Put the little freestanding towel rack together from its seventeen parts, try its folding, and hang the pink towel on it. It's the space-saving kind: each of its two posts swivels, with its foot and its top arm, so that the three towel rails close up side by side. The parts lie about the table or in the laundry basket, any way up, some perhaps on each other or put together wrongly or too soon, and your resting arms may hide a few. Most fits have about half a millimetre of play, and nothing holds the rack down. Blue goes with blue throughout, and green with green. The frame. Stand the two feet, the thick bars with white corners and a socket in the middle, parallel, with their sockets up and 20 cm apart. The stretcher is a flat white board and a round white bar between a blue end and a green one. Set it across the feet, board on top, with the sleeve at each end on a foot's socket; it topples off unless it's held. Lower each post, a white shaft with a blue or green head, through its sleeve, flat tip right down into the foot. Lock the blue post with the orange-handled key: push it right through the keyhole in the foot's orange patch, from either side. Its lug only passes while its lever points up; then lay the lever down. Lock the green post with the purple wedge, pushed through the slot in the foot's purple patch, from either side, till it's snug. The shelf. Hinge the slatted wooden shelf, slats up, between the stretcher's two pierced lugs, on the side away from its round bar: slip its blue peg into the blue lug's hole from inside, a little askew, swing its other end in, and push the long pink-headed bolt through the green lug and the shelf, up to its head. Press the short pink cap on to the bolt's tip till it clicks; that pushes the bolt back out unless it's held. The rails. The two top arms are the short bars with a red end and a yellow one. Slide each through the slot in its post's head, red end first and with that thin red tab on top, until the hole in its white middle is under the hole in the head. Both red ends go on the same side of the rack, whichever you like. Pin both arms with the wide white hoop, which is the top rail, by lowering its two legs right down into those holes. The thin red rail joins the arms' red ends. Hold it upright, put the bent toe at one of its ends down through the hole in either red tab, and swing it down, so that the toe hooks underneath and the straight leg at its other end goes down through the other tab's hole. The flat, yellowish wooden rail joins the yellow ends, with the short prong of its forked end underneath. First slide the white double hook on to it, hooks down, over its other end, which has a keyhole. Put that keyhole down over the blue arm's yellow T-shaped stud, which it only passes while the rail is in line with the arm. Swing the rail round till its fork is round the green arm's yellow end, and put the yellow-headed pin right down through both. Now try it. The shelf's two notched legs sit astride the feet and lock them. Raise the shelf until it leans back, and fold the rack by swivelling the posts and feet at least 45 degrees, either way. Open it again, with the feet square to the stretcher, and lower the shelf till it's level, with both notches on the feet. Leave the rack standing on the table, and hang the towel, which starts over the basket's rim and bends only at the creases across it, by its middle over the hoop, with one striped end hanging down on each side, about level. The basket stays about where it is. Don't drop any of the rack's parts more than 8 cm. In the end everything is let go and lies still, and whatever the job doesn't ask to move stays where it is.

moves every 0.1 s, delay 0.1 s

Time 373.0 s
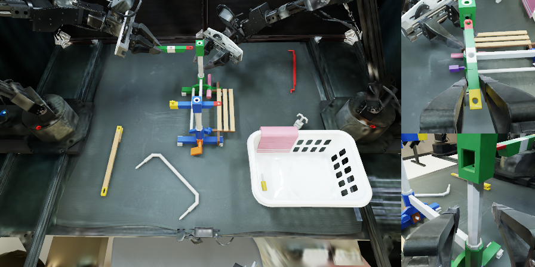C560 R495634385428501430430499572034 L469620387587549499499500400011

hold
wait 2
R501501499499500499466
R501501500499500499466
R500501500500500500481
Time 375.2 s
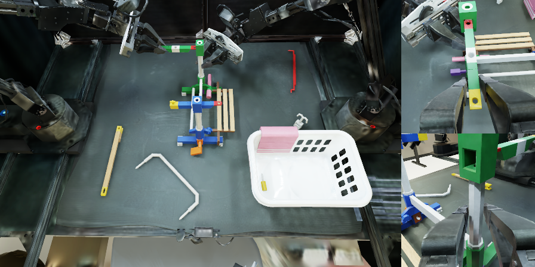C560 R495634385428501430430500572014 L473620388587549499498501400011

L513497499
L511499499
L508499499
L508499499
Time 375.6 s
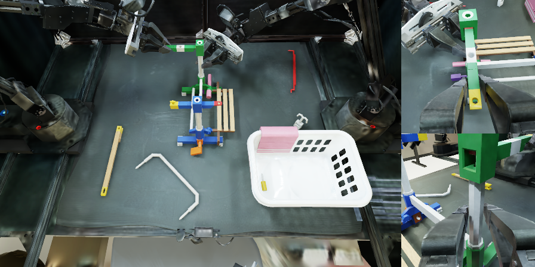C560 R495634385428501430430500572014 L476620388587549499498502400011

L508499500
L509500499
L509500499
L507499499
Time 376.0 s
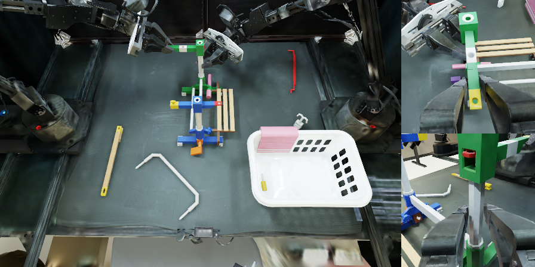C560 R495634385428501430430500572014 L478620388587549499498501400011

L505499499
L504499499
L504499499
L504499499
L504498500
L503499499
L503499499
L503498499
L503499499
L502499499
R498500499 L502499499
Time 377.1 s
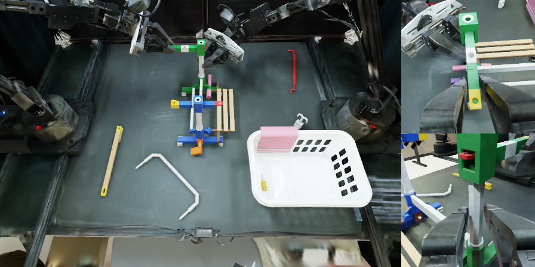C560 R496634385429501430430500571014 L479620388587549499498501400011

R498500499 L502499499
R498500499 L502499499
R498500499
R498501499 L502499500
R498500499 L502498499
R497500500
R498500499
R498500499 L498499499
R498500499 L495500499
R498500500 L495500500
L492501500
L489501500
L489500501
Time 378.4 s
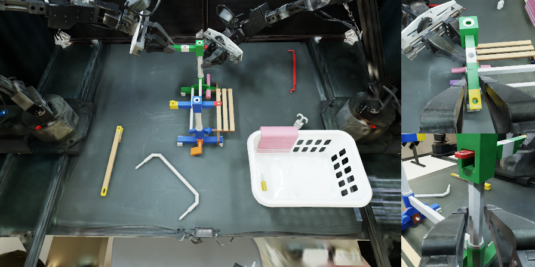C560 R495634385428501431431500572014 L479620387587549498498500400011

L492501500
L493501500
L494501500
L494501501
